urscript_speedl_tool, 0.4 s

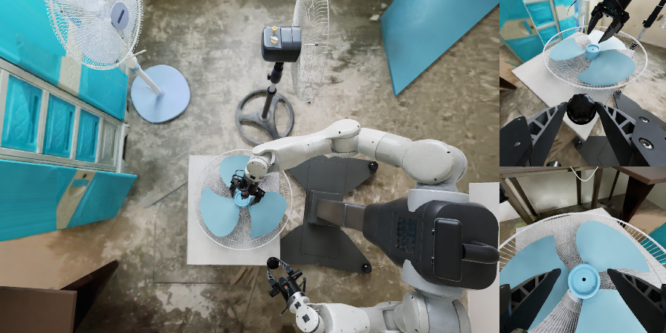R -32 1127 -45, -28 75 -61, -91 -1 41, 82. L 99 1093 -317, -40 73 55, 81 0 59, 47. Camera 1231, 0 100 9, 100 0 0

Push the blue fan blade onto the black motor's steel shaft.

speedl(in_tool([-0.076, 0.002, 0.069, 0.04, -0.01, -0.02]), a=5) # right
rq_move(0) # right
speedl(in_tool([0.000, -0.001, 0.000, 0.00, 0.00, 0.00]), a=5) # left
rq_move(170) # left
